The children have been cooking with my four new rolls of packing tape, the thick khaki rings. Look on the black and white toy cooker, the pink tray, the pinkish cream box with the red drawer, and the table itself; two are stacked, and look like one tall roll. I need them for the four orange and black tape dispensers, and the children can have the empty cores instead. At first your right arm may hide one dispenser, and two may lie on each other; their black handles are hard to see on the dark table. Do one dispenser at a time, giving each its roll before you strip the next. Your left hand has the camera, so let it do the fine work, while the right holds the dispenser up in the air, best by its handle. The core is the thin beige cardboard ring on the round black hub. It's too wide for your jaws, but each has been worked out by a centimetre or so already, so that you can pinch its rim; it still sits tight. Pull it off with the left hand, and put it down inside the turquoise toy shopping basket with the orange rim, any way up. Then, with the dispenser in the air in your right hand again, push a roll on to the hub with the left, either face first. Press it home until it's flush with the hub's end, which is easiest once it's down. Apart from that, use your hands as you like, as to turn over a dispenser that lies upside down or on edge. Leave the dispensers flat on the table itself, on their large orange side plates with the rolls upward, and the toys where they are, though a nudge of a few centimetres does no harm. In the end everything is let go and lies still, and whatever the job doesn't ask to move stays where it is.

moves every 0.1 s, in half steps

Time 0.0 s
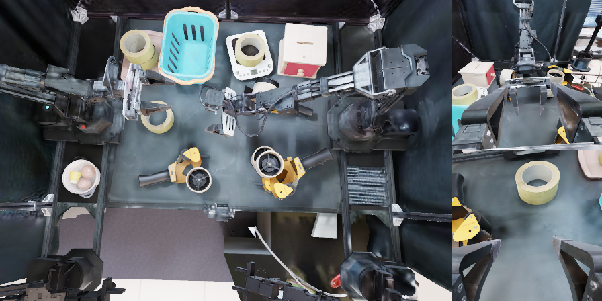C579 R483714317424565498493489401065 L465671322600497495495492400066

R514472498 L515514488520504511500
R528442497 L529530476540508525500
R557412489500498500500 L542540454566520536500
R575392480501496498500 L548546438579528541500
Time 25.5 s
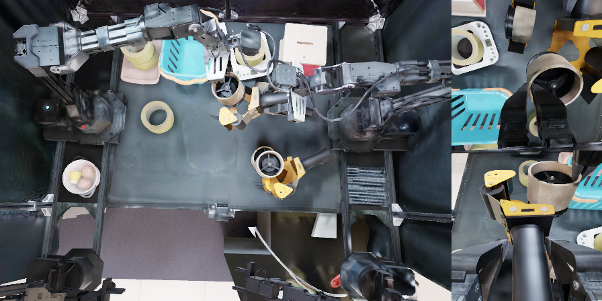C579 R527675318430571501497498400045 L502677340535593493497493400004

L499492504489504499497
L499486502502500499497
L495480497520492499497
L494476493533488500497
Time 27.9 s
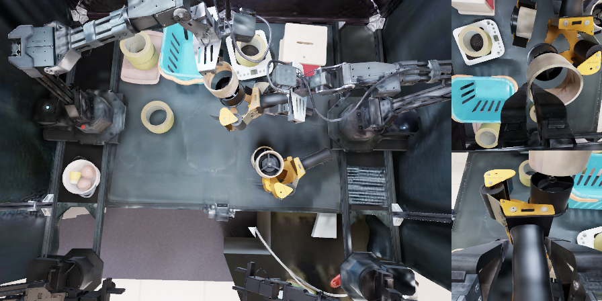C579 R527675318430572501497498400045 L497662340534594499499500400004

L498484499
L498488499
L498488499
L498490501
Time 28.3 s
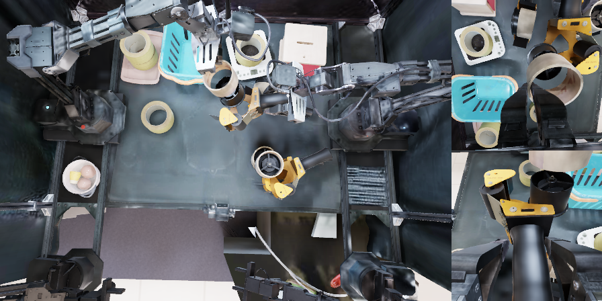C579 R527675318430572501497498400045 L496661340535594500500500400004

L499496498
hold
hold
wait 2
L496480509499496502497
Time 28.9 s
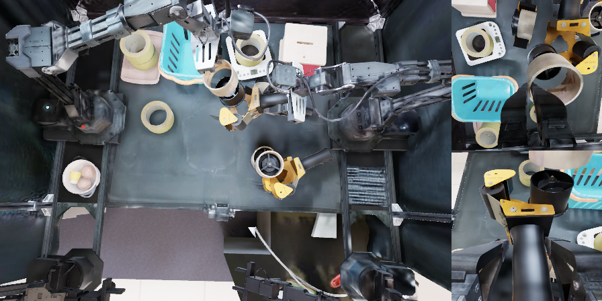C579 R527675318430572501497498400045 L496659340536593500500500400004

L493458520499494504497
L474500565498480515497
L455558609496466526497
L431594636494456533497
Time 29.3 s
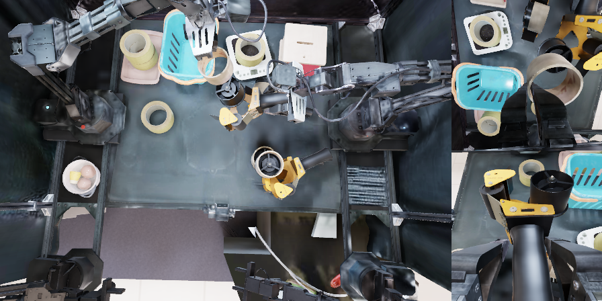C579 R527676318430572501497498400045 L491659350529596503511499401004

L417610638491454536497
L402608621488456534497
L391606612488456534497
L394608590489460530497
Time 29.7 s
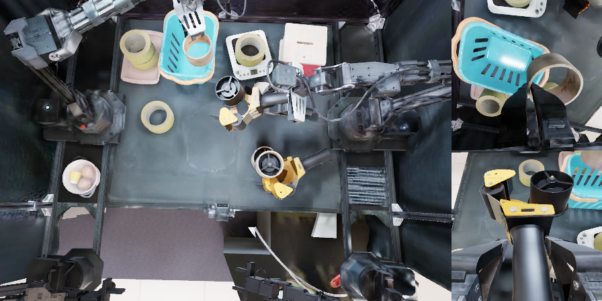C579 R527676318430572501497498400045 L475677371509600502537499407004

L398614575490464525497
L435628542493480514497
L466640519496490507497
L487646506
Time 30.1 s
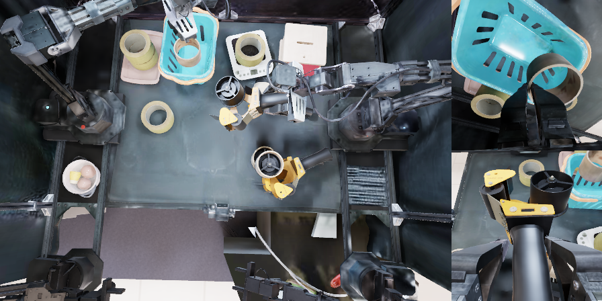C579 R527676318430572501497498400045 L465697379503600501548499412004

L492650502
L491642506497500505497
L490634509495500505497
L490608511497500505497
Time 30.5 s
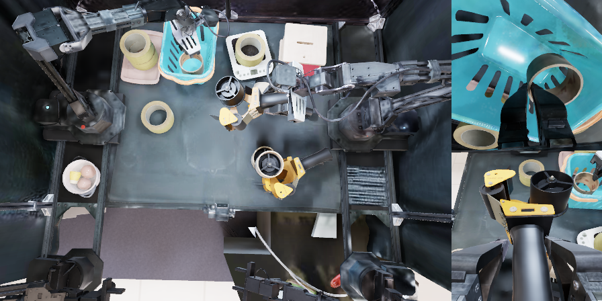C579 R527676318430572501497498400045 L466718379503600501548499412004

L487588514497500505497
L484556510497500505497
L485534506495500505497
L484520502495498505497
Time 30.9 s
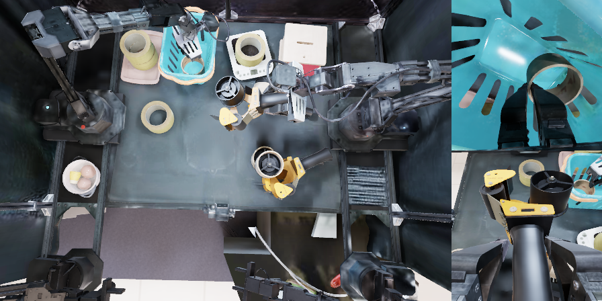C579 R527676318430572501497498400045 L466725381503600501548499412004

L485518500496498507497
L486516502497498505517
L486516502497500505517
L490512501497500503513
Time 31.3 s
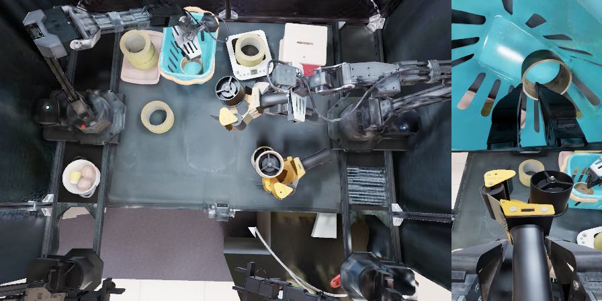C579 R527676318430572501497498400045 L465726381502600500548499413018

L492510500
L495506497
L498502499
hold
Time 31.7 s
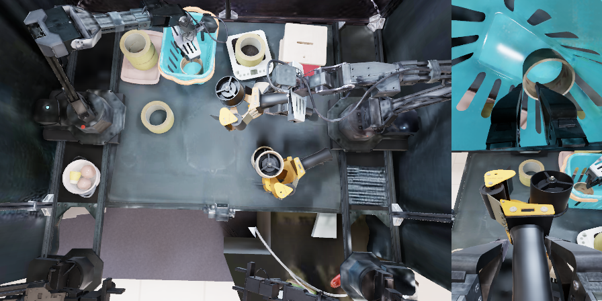C579 R527676318430572501497498400045 L464727381501600499548499412019

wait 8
L501462502
L500424500
L505366497
L507326494505500495500
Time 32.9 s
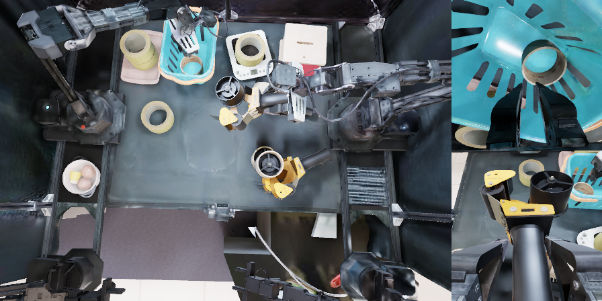C579 R527676318430572501497498400045 L463715380498600497548498412019

L492342446510504491505
L476370401511506489505
L452436358510512485508
L431492342509514485506
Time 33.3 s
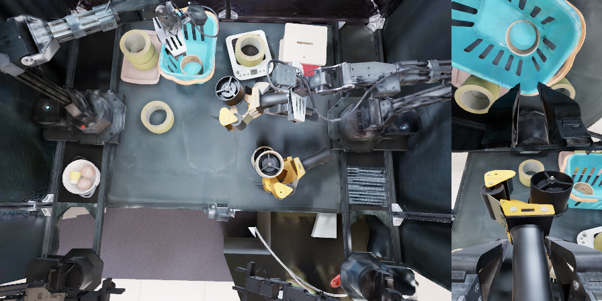C579 R527676318430572501497498400045 L457697364504600502545500411026

L412534354509514485508
L403554367509514485506
L405574391507514486507
L410588410505514486500
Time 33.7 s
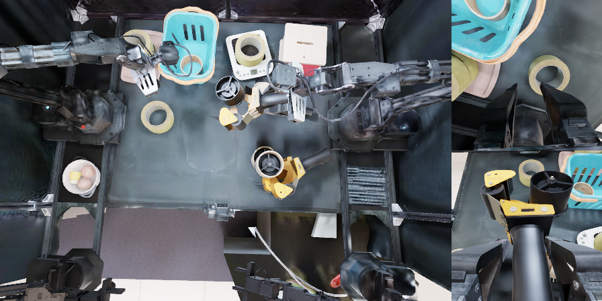C579 R527676318430572501497498400045 L440706341514599506538500408035

L443584449502508493500
L475576476501504498500
L494548493
L498524499
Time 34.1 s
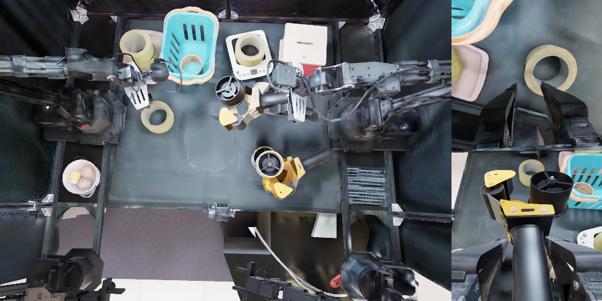C579 R527676318430572501497498400045 L434716337517598506537499407036

L499510496
L501506496
L501506496
L501506496
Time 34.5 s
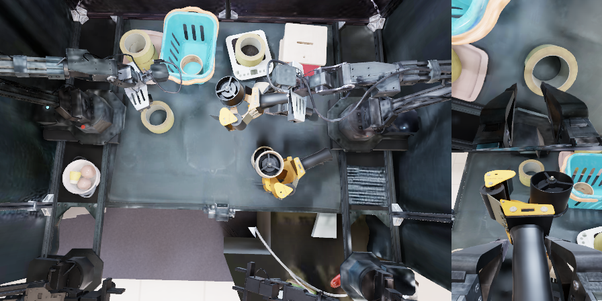C579 R527675318430572501497498400045 L434717337517598506537500407036

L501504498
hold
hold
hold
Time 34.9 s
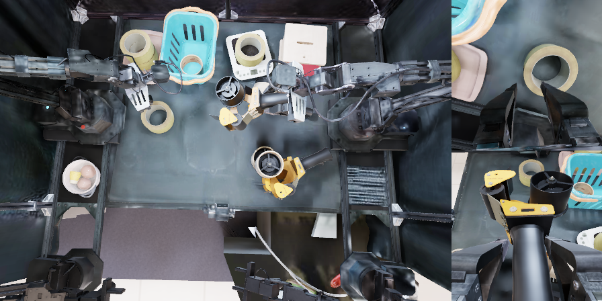C579 R527675318430572501497498400045 L434717337516599506536500407036

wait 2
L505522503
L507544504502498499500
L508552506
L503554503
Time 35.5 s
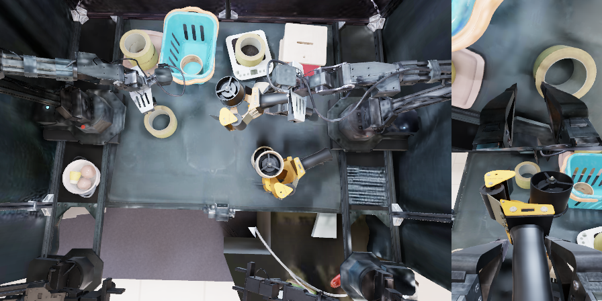C579 R527675318430572501497498400045 L436724337516598507537500407036

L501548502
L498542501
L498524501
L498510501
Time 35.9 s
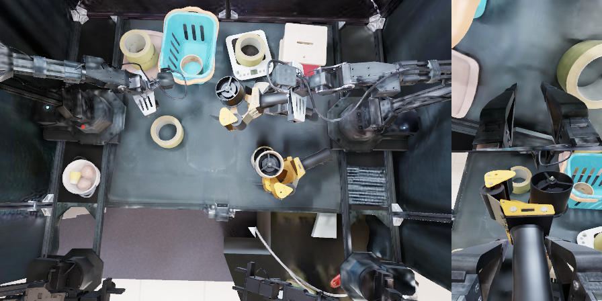C579 R527675318430572501497498400045 L436730337517598507537501407036

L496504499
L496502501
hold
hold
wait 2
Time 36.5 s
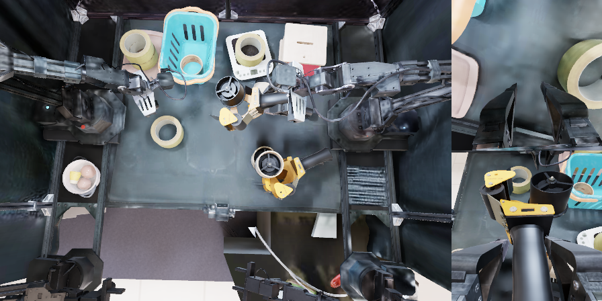C579 R527675318430572501497498400045 L436730337516598507537501407036

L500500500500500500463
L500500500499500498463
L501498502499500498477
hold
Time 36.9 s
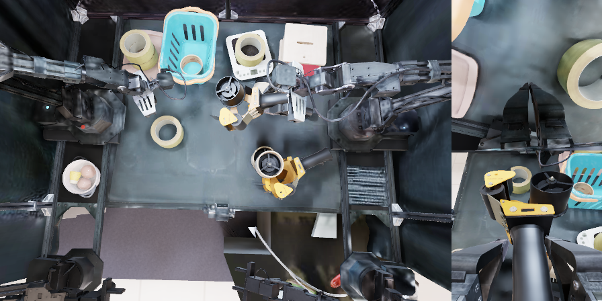C579 R527675318430572501497498400045 L436730337517598507537500407000

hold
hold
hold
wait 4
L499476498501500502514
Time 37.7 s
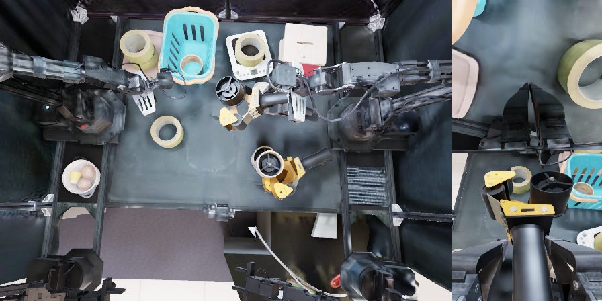C579 R527675318430572501497498400045 L435730337517598507537500407001

L501452498501502502510
L524444483499520504518
L545450467500538508511
L561468451499554513515
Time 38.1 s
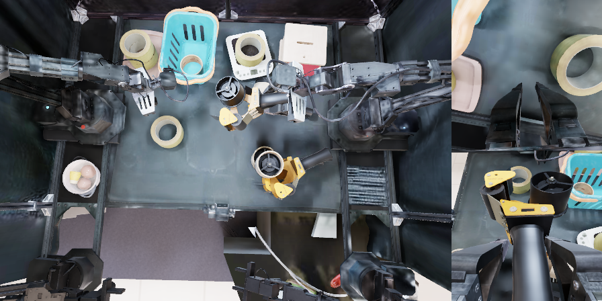C579 R527675318430572501497498400045 L438723335512599505524502403021

L567480441498562517510
L567494441498562517514
L566500443498560517509
L546522461499540511505
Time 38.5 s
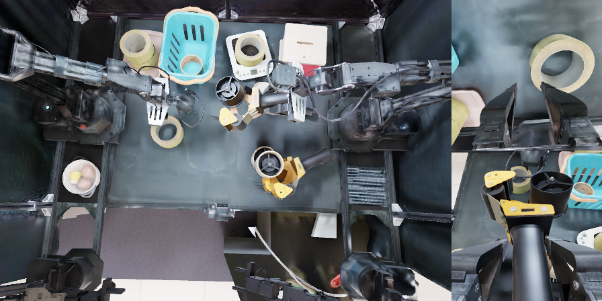C579 R527675318430572501497498400045 L448723326502600501488501401036

L527544476499518504500
L516544490
L509540494
L502524493
